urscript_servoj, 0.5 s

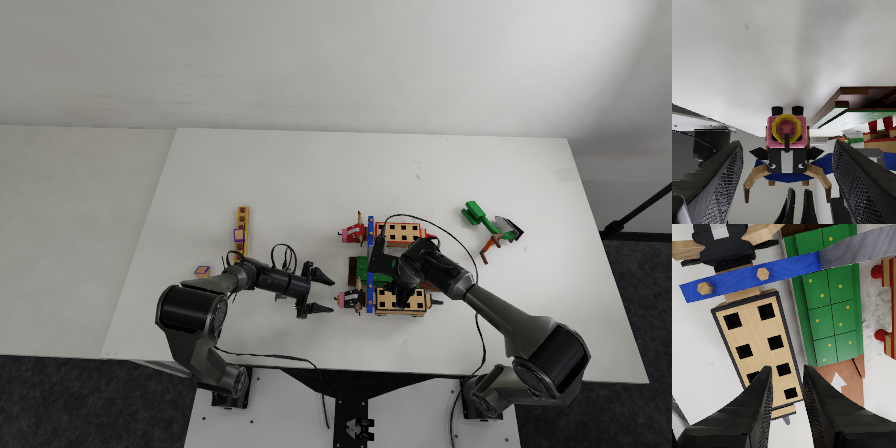R joints 43 88 -66 -5 67 -32, 228 -104 141, 12 1 -99, 97 -22 12, 21. L joints -10 98 -33 -79 57 -35, 212 74 71, -3 -83 -56, 100 -4 0, 64. Camera -81 34 996, 48 3 -88, 4 -100 -1
servoj([0.7485, 1.5305, -1.1477, -0.0832, 1.1618, -0.5641]) # right
rq_move(200) # right
servoj([-0.1681, 1.7110, -0.5831, -1.3751, 1.0005, -0.6121]) # left
rq_move(91) # left

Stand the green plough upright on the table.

servoj([0.6748, 1.5515, -1.1252, -0.2431, 1.1476, -0.1511]) # right
rq_move(202) # right
servoj([-0.1735, 1.6957, -0.5805, -1.3709, 1.0089, -0.6285]) # left
